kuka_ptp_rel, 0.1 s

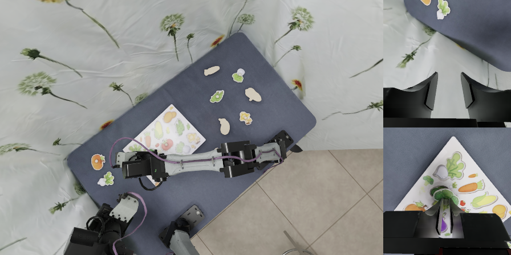R joints 58 134 109 -37 14 6, 313 178 45, 44 26 -86, 71 -69 16, 13. L joints 28 65 72 -73 4 98, 210 390 237, 39 14 -91, -86 -31 -41, 49. Camera 211 25 964, 9 -7 -99, -63 -78 0

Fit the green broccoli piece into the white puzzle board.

R: PTP_REL {A1 0.08, A2 0.29, A3 -0.30, A4 0.60, A5 -0.01, A6 0.64}
R: GRIP(0.0)
L: GRIP(49.8)
